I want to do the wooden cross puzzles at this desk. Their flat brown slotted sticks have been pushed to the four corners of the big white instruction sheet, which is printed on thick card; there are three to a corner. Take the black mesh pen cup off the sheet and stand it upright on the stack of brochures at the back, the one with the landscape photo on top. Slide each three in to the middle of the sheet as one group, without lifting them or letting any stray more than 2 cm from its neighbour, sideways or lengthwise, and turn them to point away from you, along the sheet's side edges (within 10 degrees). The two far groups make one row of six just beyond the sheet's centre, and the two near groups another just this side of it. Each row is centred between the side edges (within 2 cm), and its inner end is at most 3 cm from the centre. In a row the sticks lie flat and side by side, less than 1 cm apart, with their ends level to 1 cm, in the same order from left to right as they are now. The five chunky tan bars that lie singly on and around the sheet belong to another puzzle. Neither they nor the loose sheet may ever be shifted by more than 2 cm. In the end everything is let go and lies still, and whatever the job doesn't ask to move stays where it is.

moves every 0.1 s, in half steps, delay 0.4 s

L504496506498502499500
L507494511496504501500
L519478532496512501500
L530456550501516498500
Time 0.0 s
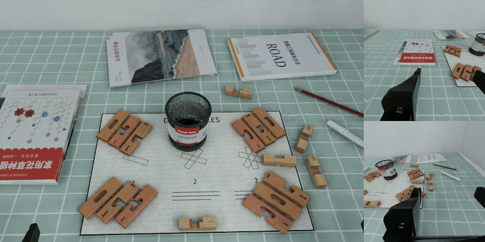C551 R581605290492528596600506506100 L439610287501534594600500499100

L549438575505522497500
L561434590508526496500
L574440600509528497500
L583448607512528496500
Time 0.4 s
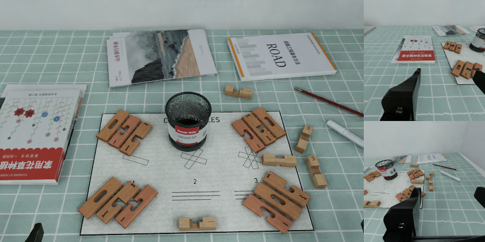C551 R581605290492528596600506506100 L440611289503539592600501496100

L595466609512526496500
L604480608512528496500
L616502601512528496500
L624516596511528493500
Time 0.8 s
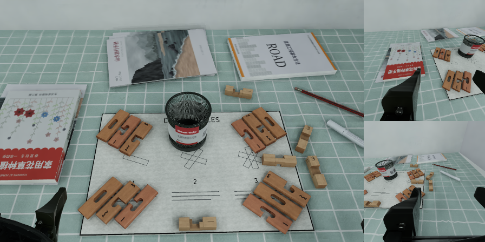C551 R581605290492528596600506506100 L449604302517540590598501481100

L634534584511528493500
L638546575511526493500
L629546557513524494500
L617544542513522494500
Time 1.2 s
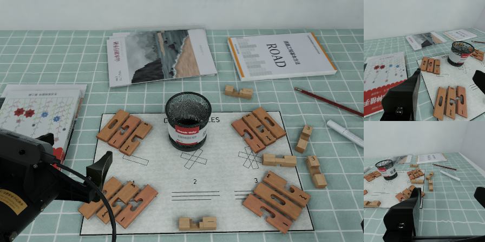C551 R581605290492528596600506506100 L466605319531538587594501466100

L586524528513516492500
L561506518513510492500
L535492509511506493500
L521488507508502494500
